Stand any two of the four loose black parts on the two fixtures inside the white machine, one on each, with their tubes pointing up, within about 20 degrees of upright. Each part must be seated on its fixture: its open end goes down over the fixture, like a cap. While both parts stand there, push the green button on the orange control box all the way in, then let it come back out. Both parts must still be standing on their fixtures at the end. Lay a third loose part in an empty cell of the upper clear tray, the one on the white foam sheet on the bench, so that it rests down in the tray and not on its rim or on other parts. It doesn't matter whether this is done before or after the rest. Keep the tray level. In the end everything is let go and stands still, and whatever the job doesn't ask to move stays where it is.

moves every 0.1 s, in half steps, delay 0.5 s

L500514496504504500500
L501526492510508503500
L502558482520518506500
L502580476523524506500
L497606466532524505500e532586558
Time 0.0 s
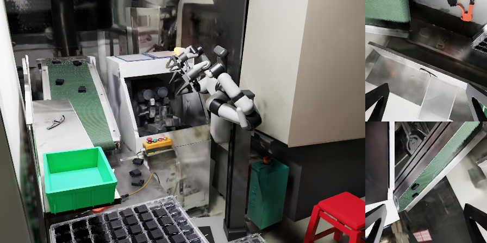C520 R478595767421560491480460410090e560628816 L489597644422561490541538417089e582628616

L491614465536526506500e511586553
L478614464538520504500
L468604463536514502500
L451604463533508493500
L443600464531502489500
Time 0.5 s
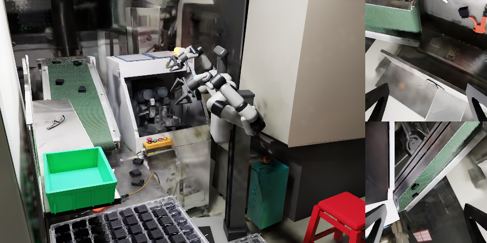C520 R478595767421560491480460410089e560628816 L489610641420559510527550418089e588637622

L433594467526496484500
L425592468522492480500
L414586471519486474500
L410582471515482467500
L408582477510478461500
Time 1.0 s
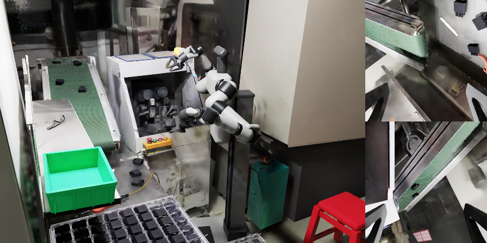C520 R478595767421560491480460410089e560628816 L481642634426554540518573434089e586651628

L404584474503474454500e418462458
L407578481497472449500
L409568481493472449500
L421562488489474449500
L429558491487476448500
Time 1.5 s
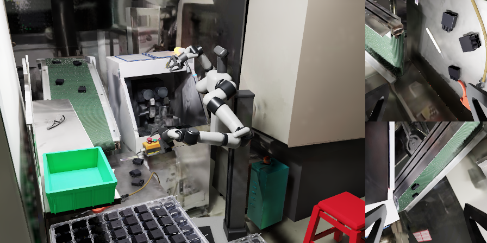C520 R478595767421560491480460410089e560628816 L462667629437562546542578453089e572650622

L441552502485480450500
L455554512485484450500
L472548517486490458500
L484542520489496465500
L494530518492498475500
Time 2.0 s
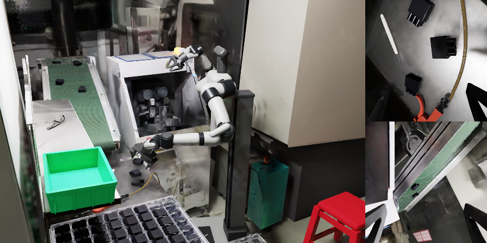C520 R478595767421560491480460410089e560628816 L444692627465588532582545466089e549641616

L497522512494498481500
L495506506497498492500e478480504
L496498500e488480497
L493490493
L493492485
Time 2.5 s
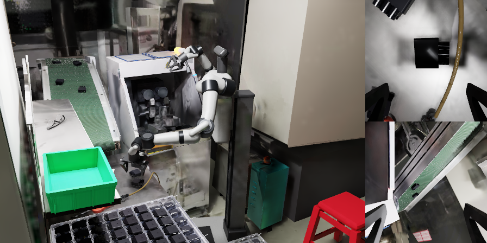C520 R478595767421560491480460410089e560628816 L438707630499598519595506471089e528640625

L493494491
L493494493
L494494495
L496496498
hold
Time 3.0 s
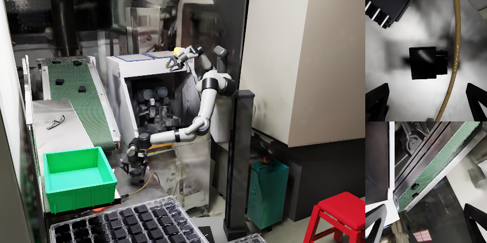C520 R478595767421560491480460410089e560628816 L439710633507598517595499469089e523638627

hold
L505512507
L511526515500496500500
L516542520
L522556524
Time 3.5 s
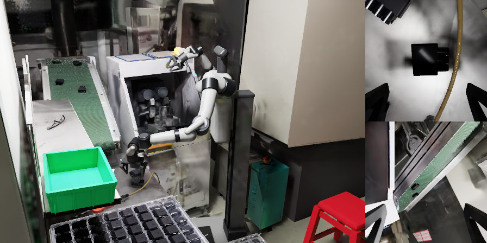C520 R478595767421560491480460410089e560628816 L438709632506598517596500471089e523638627

L518556518e497510510
L510552517e491506513
L507542513
L497528512
L497516512
L499508508
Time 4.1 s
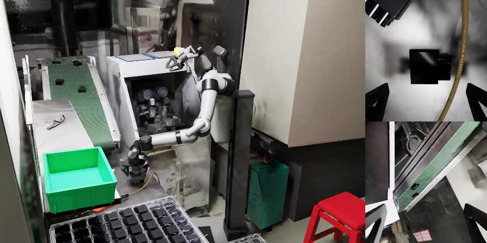C520 R478595767421560491480460410089e560628816 L439715634504598517596501474089e524640627

L500502504
L500502504
hold
hold
hold
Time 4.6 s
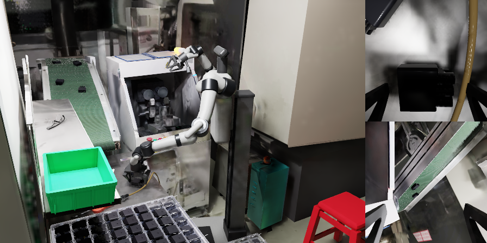C520 R478595767421560491480460410089e560628816 L441724636505598517597500474089e523641630

hold
L500500504500498500492
L498500504500498500492
L500500504500500500485
L502502502500500500485
L502502500500500500485
L502502500500500500485
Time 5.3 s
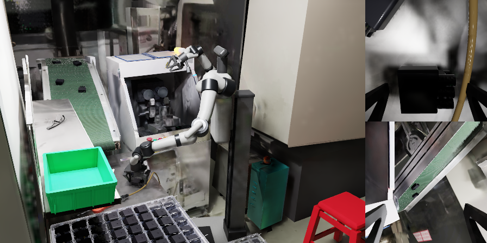C520 R478595767421560491480460410089e560628816 L441724636505598517596500473089e522641630

L502500500498500500485
L502500500498500500485
L502500500500500500485
L506506497500500498492
L504504498500500498492
